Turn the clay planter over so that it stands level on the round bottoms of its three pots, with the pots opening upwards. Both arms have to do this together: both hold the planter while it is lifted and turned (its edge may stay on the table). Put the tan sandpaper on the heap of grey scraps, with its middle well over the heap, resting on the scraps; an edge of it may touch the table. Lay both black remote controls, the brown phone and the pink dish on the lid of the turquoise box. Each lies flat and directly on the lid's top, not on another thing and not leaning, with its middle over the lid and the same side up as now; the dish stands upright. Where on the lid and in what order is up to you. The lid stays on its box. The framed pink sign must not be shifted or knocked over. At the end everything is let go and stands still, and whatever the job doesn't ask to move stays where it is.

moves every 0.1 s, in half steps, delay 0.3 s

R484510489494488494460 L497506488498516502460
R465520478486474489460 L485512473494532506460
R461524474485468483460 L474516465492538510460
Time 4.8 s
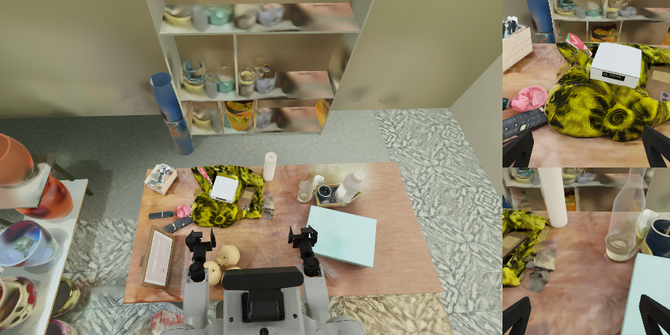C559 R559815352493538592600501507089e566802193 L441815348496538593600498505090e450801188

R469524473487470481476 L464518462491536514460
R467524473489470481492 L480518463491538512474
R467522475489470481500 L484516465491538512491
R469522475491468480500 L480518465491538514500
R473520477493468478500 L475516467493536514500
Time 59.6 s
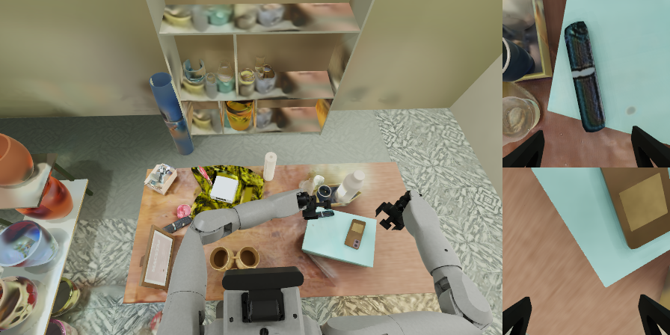C559 R664813355491598485434505575088e661732259 L582820372546588506494510401072e458753328

Le500500500
Le498504498
L500498500e496510496
L498498500498500496500e492514494
L496496500e488520489
L494494500498500494500e487524487
L490494504500500494500e483528485
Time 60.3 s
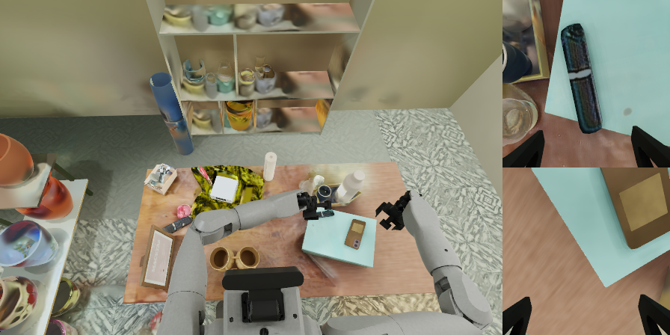C559 R664813355491598485434505575088e661732259 L583820371548588505493509401072e457755327

L484498505498498494500e481532481
L482498507498498492500e479536479
L478498507498498492500e477540475
L469500511498498494500e475542473
L463502514498496494500e475544471
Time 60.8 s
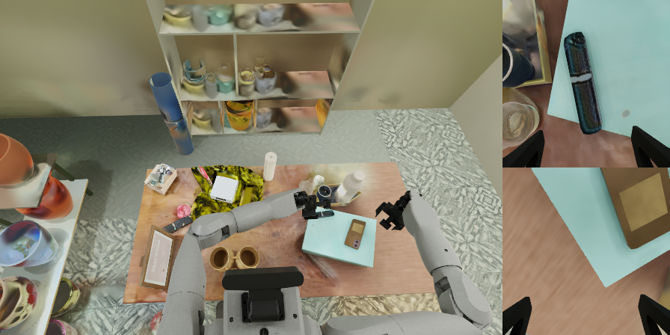C559 R664813355491598485434505575088e661732259 L581817373553585504494509401072e454762324

L457506518500496494500e471544467
L449508520500494494500e470546465
L441512521500492496500e468546461
L433516523500492498500e468548457
L423520527500492498500e466548454
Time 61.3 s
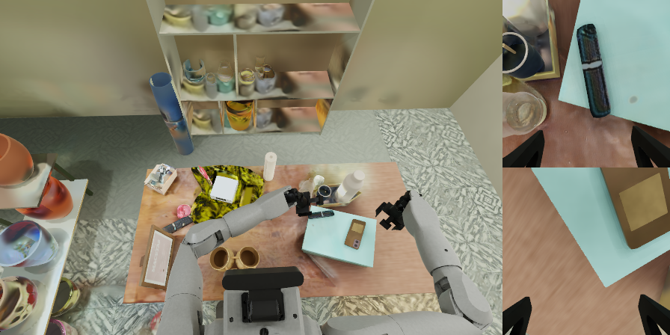C559 R664813355491598485434505575088e661732259 L572815378558581507498509400072e448772316

L413524526500490498500e464548452
L403530528500488502500e462546448
L393536525500486504500e462544446
L385538523502486506500e460542444
L377542519502486508500e459540442
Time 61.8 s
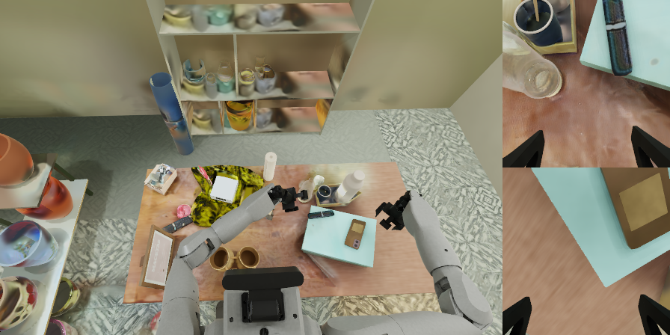C559 R664813355491598485434505575088e661732259 L555818385558580512505510401072e441781307

L367546518500484510500e459538440
L359548512500484510500e461536438
L354550507499484512500e459534436
L348554499497484516500e459530436
L342554493497482518500e461528436
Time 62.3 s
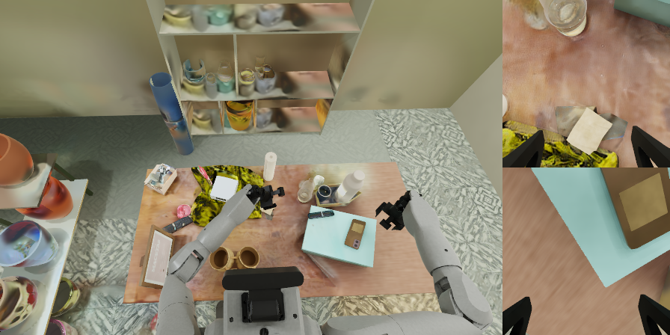C559 R664813355491598485434505575088e661732259 L524825392551583521518513402072e432790294

L340550487497482518500e459524434
L339548481495484518500e459520434
L337546473495484520500e461518436
L337542469495482522500e463514436
L341538463495484522500e463512438
